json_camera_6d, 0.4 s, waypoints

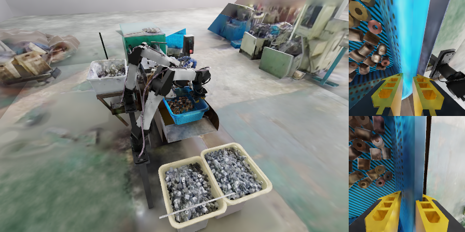R 171 -111 1150, 20 51 84, 91 -42 4, 19. L -74 -136 1168, -34 67 66, -90 -3 -43, 14. Camera 1490, 0 -77 -64
{"right": {"position": [0.171, -0.111, 1.150], "rotation": [-0.368, -0.754, 0.544, 0.908, -0.418, 0.036], "gripper": 0.019}, "left": {"position": [-0.074, -0.136, 1.168], "rotation": [0.270, 0.742, -0.614, -0.901, -0.031, -0.434], "gripper": 0.014}}

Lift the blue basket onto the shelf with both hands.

{"right": {"position": [0.209, -0.086, 1.050], "rotation": [-0.421, -0.737, 0.528, 0.852, -0.521, -0.046], "gripper": 0.000}, "left": {"position": [-0.044, -0.081, 1.077], "rotation": [0.310, 0.679, -0.665, -0.897, -0.023, -0.442], "gripper": 0.000}}
